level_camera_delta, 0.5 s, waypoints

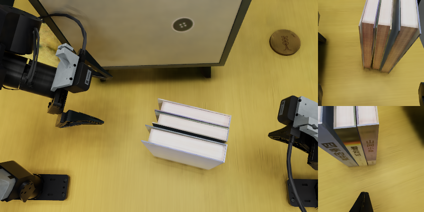R 203 469 96, -62 76 20, 33 2 94, 0. L -142 450 176, 80 59 -10, -9 -4 -100, 98. Camera 713, -5 94 33, 100 5 0

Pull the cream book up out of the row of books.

R483498490504493505500 L523501489502517492500
